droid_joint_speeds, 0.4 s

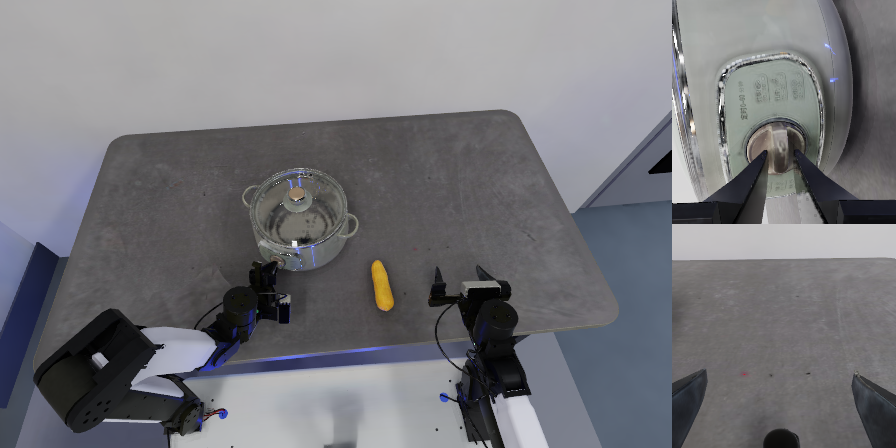R joints 2 2 1 -13 2 4, 237 -296 120, 96 0 -28, -2 -100 -5, 88. L joints -41 84 12 53 -20 84, 294 120 89, 88 -34 -33, -30 13 -94, 13. Camera -100 -6 869, 54 -3 -84, -7 -100 -1

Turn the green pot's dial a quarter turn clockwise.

[0.00, 0.00, 0.00, 0.00, 0.00, 0.00, 0.00, 0.00, 0.01, 0.00, 0.02, 0.01, 0.00, 0.71]
